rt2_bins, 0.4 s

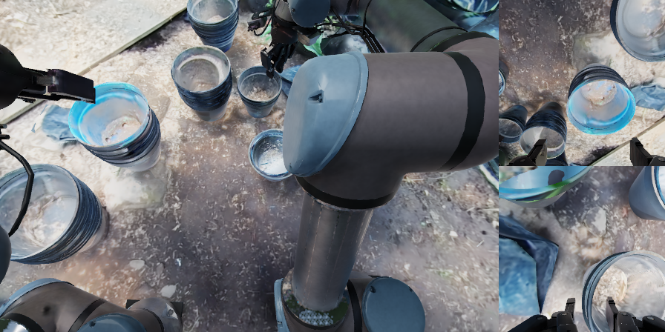R 644 -140 133, -13 18 -97, -57 79 22, 36. L 376 246 442, 44 -6 -90, 16 99 1, 87. Camera 79 -12 789, 38 -3 -92, -12 -99 -2

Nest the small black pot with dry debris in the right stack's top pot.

0 128 128 126 128 128 128 255 128 128 128 128 128 128 1
